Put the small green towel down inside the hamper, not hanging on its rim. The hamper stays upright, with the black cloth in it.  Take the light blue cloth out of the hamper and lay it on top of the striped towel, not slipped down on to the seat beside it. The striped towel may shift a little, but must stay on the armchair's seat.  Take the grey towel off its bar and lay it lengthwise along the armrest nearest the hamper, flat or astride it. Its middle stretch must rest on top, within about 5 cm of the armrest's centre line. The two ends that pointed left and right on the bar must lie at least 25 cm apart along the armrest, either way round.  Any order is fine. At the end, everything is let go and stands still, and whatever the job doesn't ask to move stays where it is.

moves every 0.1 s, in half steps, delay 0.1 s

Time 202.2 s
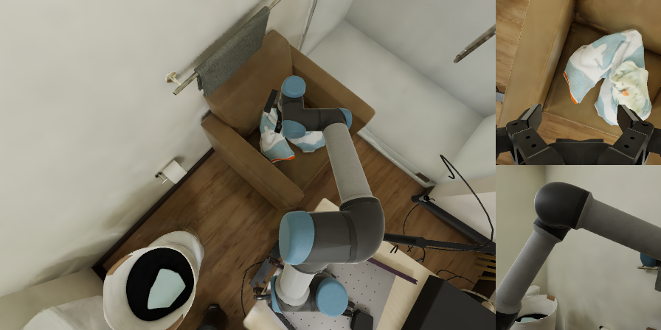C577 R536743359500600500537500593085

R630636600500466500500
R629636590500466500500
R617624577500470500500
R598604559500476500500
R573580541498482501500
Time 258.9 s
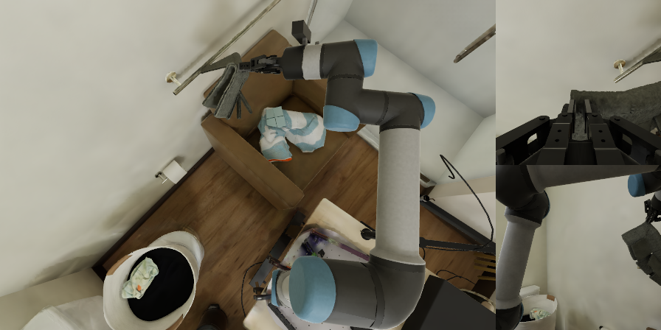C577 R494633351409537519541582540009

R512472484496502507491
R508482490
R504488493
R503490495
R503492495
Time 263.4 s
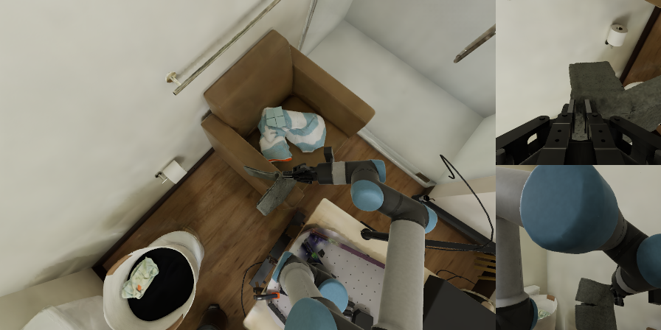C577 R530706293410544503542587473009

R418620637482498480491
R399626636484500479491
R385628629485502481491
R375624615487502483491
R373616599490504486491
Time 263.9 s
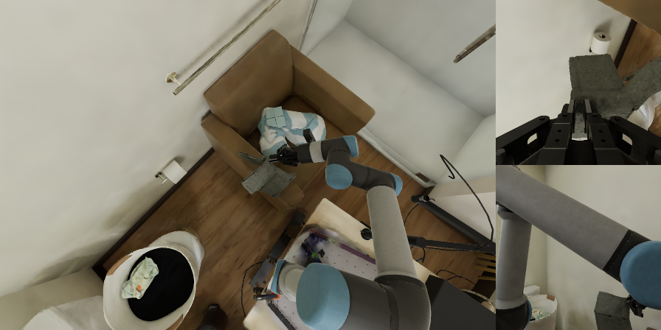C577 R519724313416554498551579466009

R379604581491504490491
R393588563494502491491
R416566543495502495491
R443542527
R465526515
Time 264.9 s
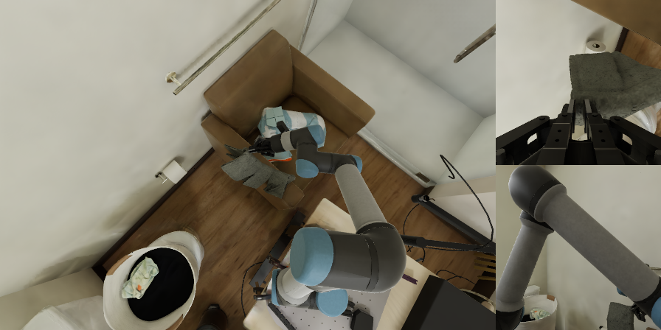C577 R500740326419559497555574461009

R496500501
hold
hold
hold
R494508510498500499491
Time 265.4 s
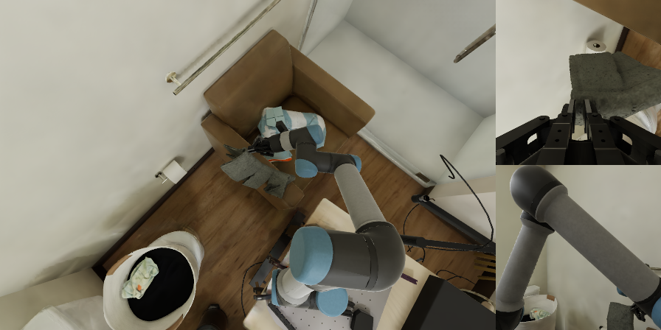C577 R499741326419559497555574461009

R479532537492498494491
R453570574484498486491
R421616610475498477491
R390664632469498469491
R404640608474498474491
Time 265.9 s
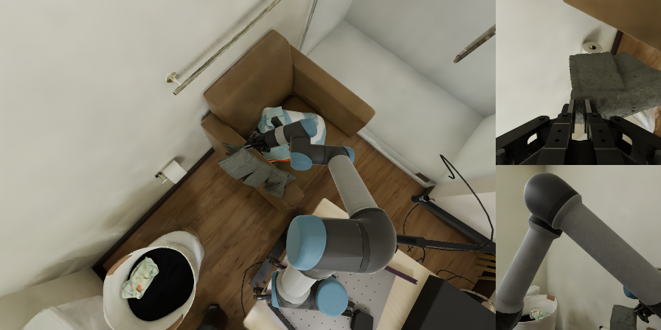C577 R494747333422562493559569457009

R387666606474500472491
R378678594476500471491
R377682582478502471491
R393658563483502475491
R424614541489502482491
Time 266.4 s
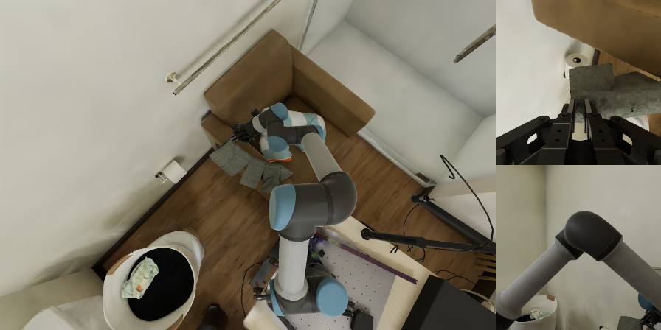C577 R477772349432571483568553449009

R454570522493502489491
R476538510496500493491
R491520504
R496510501
R500506500
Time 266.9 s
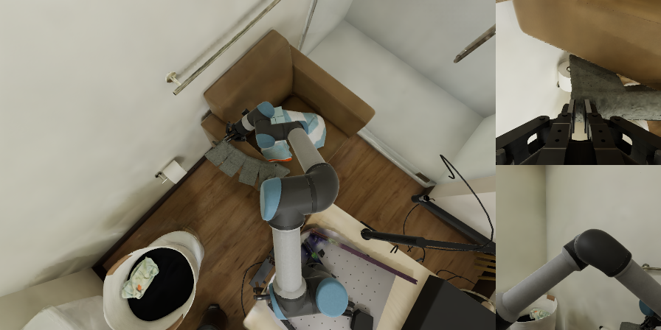C577 R469783353436574481570547447009

hold
hold
hold
hold
R506504509
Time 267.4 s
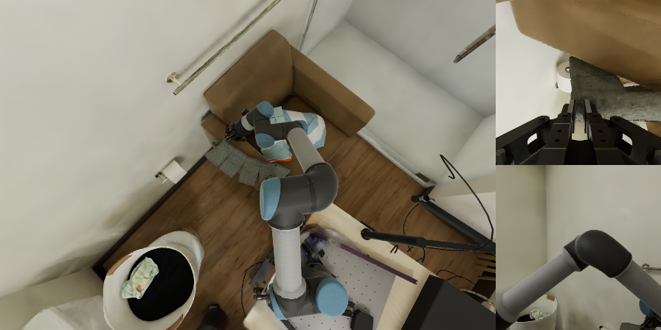C577 R469784353437575481571546447009

R511508520498502499491
R518512528
R521514534495504497491
R524516537495504497491
R525518541495506497491
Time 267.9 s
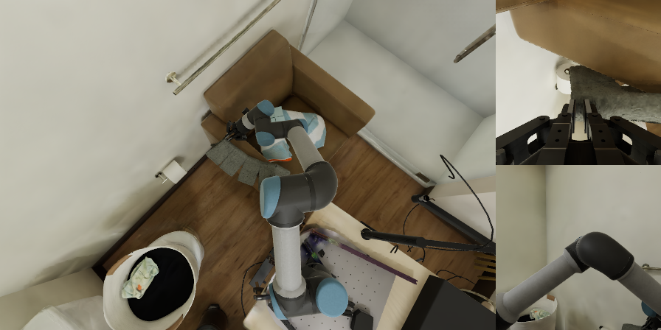C577 R471785356437575480571545446009

R526518543495506497491
R526518543495506497491
R528518544495506495491
R528518542495504495491
R528518542495504495491
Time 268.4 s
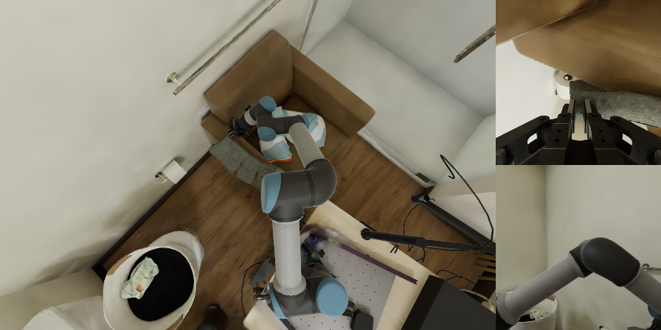C577 R474788361438576479570542443009

R528518542495504497491
R525516541495504497491
R524516537495504497491
R524514535495504497491
R521514532495504497491
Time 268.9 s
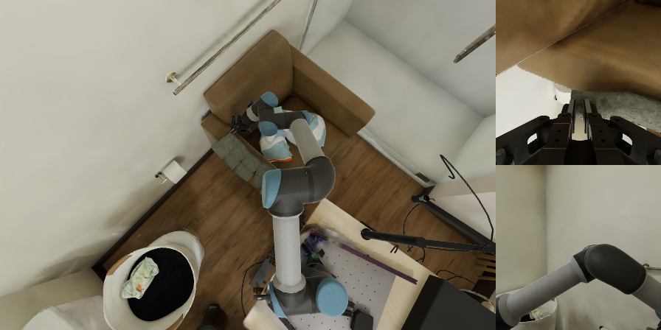C577 R477790367439576478570539441009

R520512530496504499491
R519510526
R517510525498504499491
R516508523
R516508521
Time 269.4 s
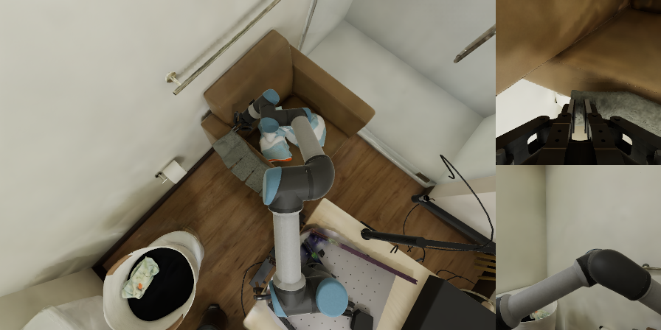C577 R479792371440576477570537439009

R513506519
R513506517498502499491
R512506515
R512506515
R512506513
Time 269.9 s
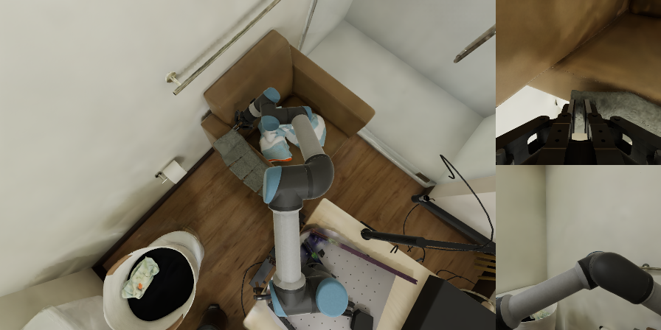C577 R480793373440577477570536438009

R512504513
R511504512499502498491
R511504512
R511506512
R511506512
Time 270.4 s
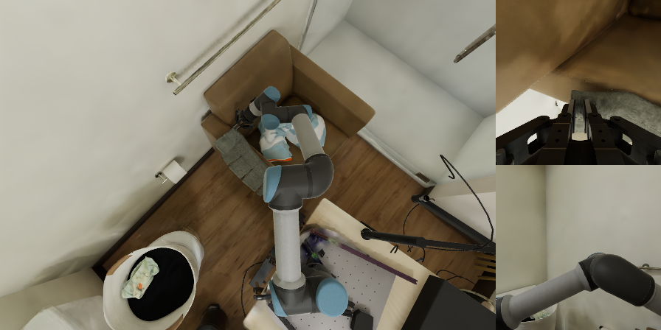C577 R481794374440577477570535438009

R511506512
R513506511498502501491
R513506511
R513506511
R513506509
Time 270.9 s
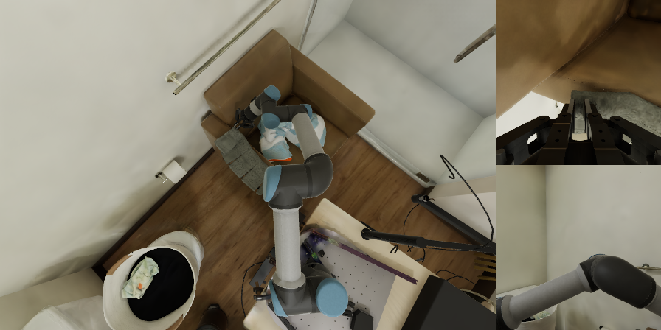C577 R481794375440577476570535437009

R511506510499502498491
R510506508
R510506508
R510504506
R509504504
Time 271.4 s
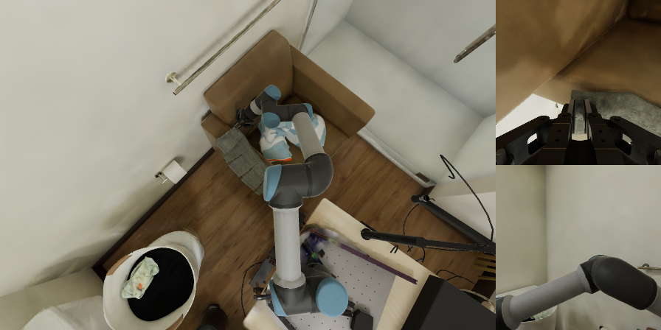C577 R482794376441577476569534437009

R507504504
R507504504
R507504504
R507504502
R507504502
R507504502
R507504502
R507504502
R507504502
R507504502
R513504509498506501491
R519504516496510501491
R525504523494514502491
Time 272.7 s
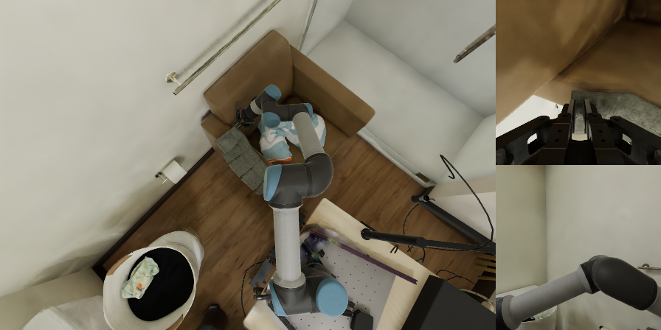C577 R482794377441577477569534436009

R522504521496512501491
R522504521496514501491
R520502520497512503491
R518502520497512503491
R516500521497512503491
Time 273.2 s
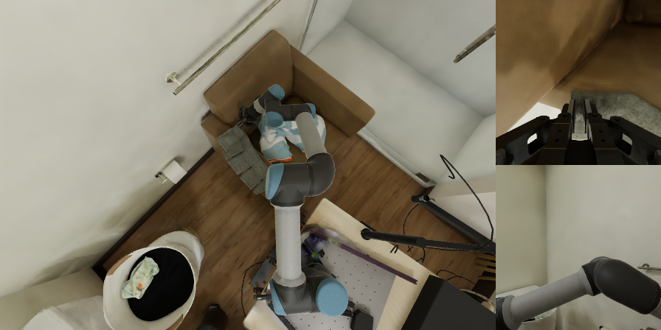C577 R485795379439576479565532431009

R516498521497512503490
R513498519497512503490
R513498517496510501490
R510496516498510501490
R510496514498508501490
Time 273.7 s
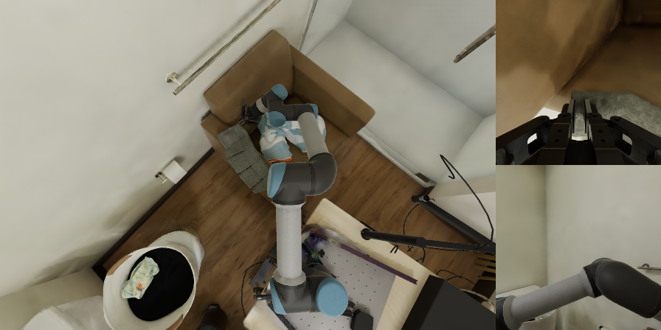C577 R488796382437575480560531427010

R507496513499508502490
R507496513499506502490
R507496513499506502490
R507496511
R507496511
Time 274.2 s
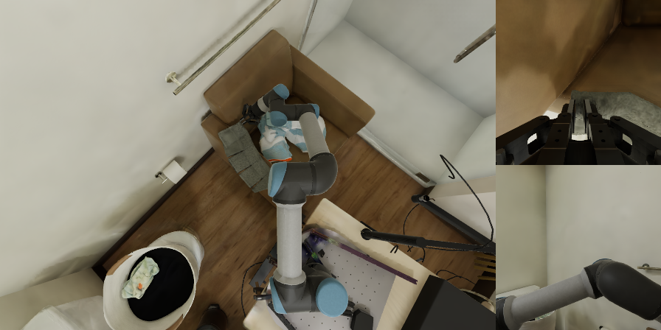C577 R489796383436575482558531424010

R504496509499504502490
R504496509499506502490
R504496509
R504496509
R504496509498506501490
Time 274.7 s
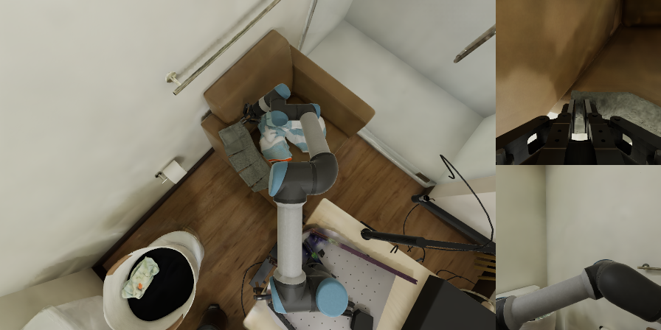C577 R490796384435574483556530423010

R504496509
R504496509
R506496509501504502490
R506496509
R504496507
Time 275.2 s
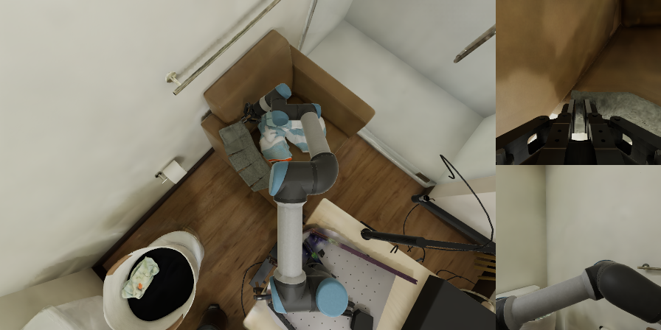C577 R491796385435574483554530421009

R502496506
R501498504
hold
hold
hold
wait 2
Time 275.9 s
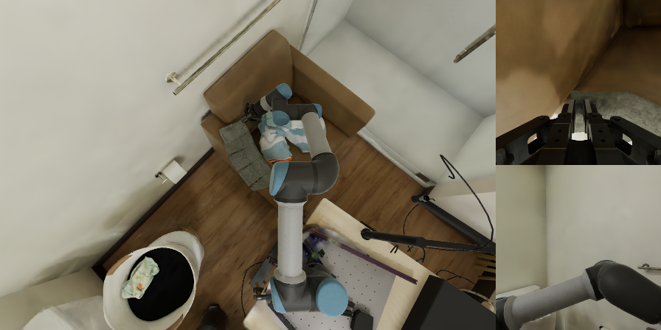C577 R491796386434574484553530421009

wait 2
R500500500499502498533
R500500500499502498533
R499500498499500498533
R499500498500500500533
R499498498500500500526
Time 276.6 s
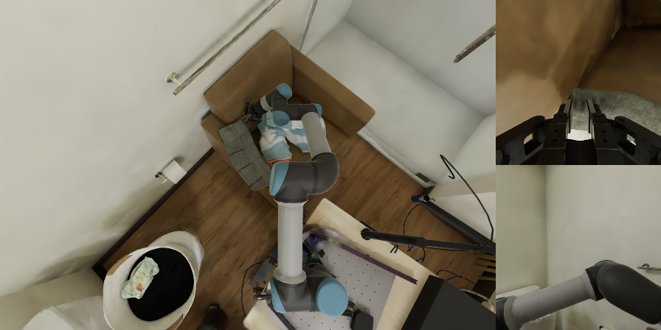C577 R491796386435574485553530421024

R498498499500500500511
hold
R498496501
R498494501
R498494501
R498496501
hold
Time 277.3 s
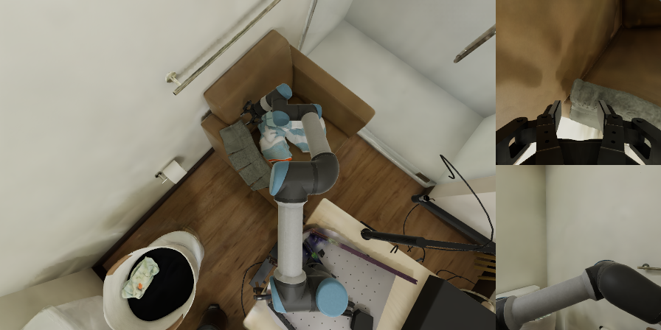C577 R491796386435574484553530420042

hold
R507490502
R516482504
R524474506
R531468506
R529474507
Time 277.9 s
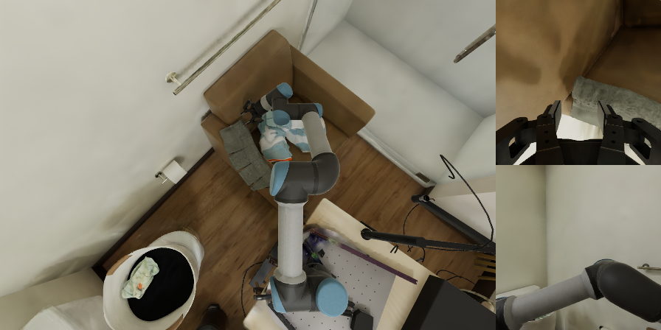C577 R492794386435574485553530421042

R531472506
R533472508
R535468507
R537466509
R533472508
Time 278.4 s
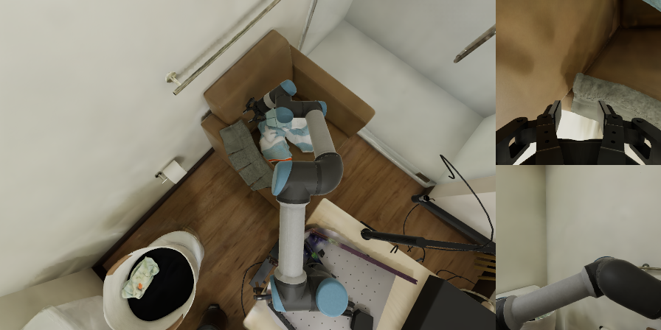C577 R496789387435574484553530421042

R527480507
R520488505
R514492505
R511496503
R509498504
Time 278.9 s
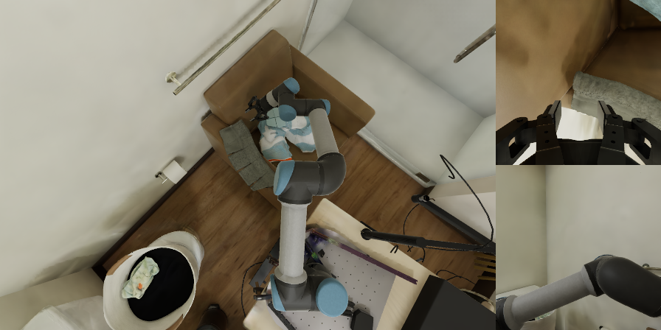C577 R498787387435574484553530421042

R507498504
R505500503
hold
hold
hold
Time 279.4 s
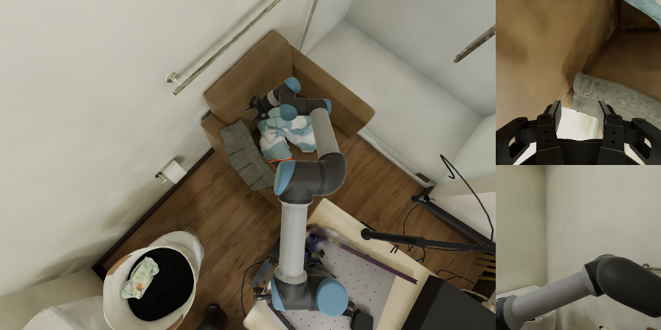C577 R499786388435574485553530421042

hold
hold
hold
hold
hold
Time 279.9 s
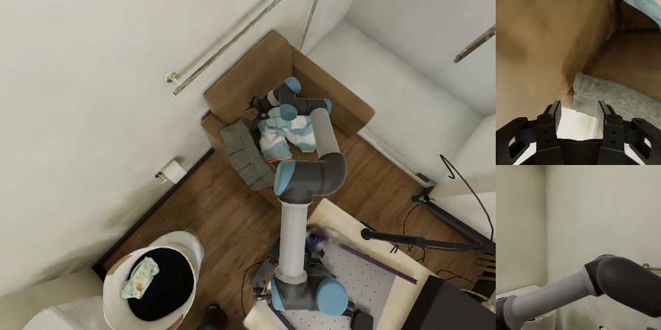C577 R499786388435574485553530421042

hold
hold
hold
hold
hold
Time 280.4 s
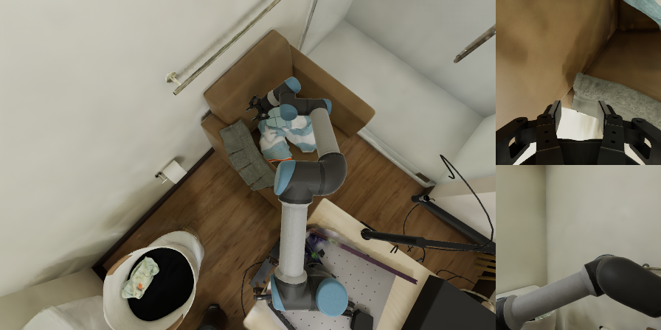C577 R499786388435574485553530421042

hold
hold
hold
hold
hold
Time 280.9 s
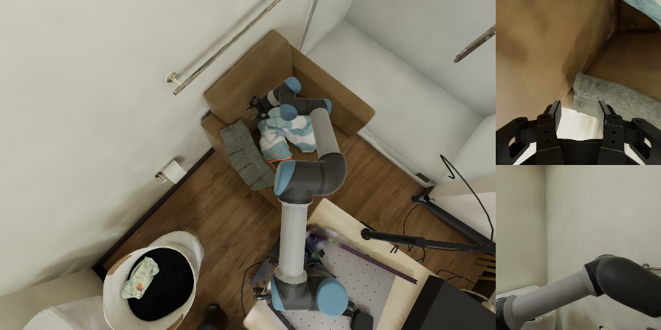C577 R499786388435574485553530421042

done
